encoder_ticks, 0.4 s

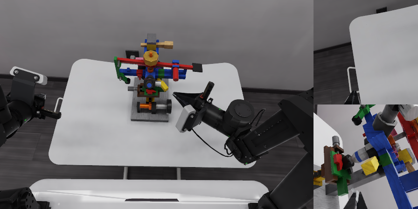R joints 24 105 18 83 -30 -64, 319 -74 182, 59 81 -7, 43 -24 87, 1. L joints 9 51 24 -8 9 21, 302 317 185, 79 -5 -60, -20 -96 -19, 0. Camera 0 -1 700, 48 -2 -88, 1 -100 3
2317,3244,2252,2993,1701,1318,1,2147,2633,2322,1961,2150,2286,0

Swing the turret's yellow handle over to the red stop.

2354,3253,2299,3009,1758,1349,0,2147,2633,2322,1961,2150,2286,0
